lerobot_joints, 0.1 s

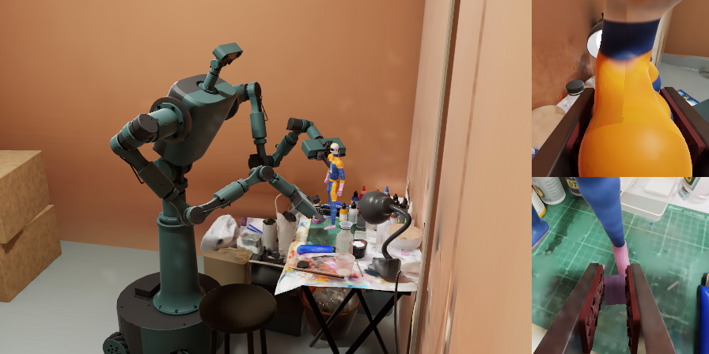R joints 156 -103 34 76 2 -65 -150, 702 -14 82, 62 40 -68, 54 -84 0, 12. L joints -132 -103 125 -118 -15 63 14, 721 60 275, 59 -76 -26, -79 -62 0, 33. Base. Camera 1148 -1611 844, -36 87 -34, 92 39 0
{"right_j1.pos": 155.9, "right_j2.pos": -103.1, "right_j3.pos": 33.9, "right_j4.pos": 76.4, "right_j5.pos": 1.9, "right_j6.pos": -65.2, "right_j7.pos": -149.6, "right_grip.pos": 14, "left_j1.pos": -132.0, "left_j2.pos": -103.4, "left_j3.pos": 125.0, "left_j4.pos": -117.5, "left_j5.pos": -15.2, "left_j6.pos": 63.4, "left_j7.pos": 13.6, "left_grip.pos": 38, "forward.pos": 0.0, "left.pos": 0.0, "turn_left.pos": 0.0}

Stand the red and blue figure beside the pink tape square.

{"right_j1.pos": 154.5, "right_j2.pos": -103.1, "right_j3.pos": 33.3, "right_j4.pos": 76.6, "right_j5.pos": 0.4, "right_j6.pos": -65.1, "right_j7.pos": -148.5, "right_grip.pos": 6, "left_j1.pos": -131.3, "left_j2.pos": -103.2, "left_j3.pos": 125.0, "left_j4.pos": -117.1, "left_j5.pos": -15.3, "left_j6.pos": 62.5, "left_j7.pos": 14.2, "left_grip.pos": 31, "forward.pos": -0.1, "left.pos": 0.0, "turn_left.pos": 0.0}
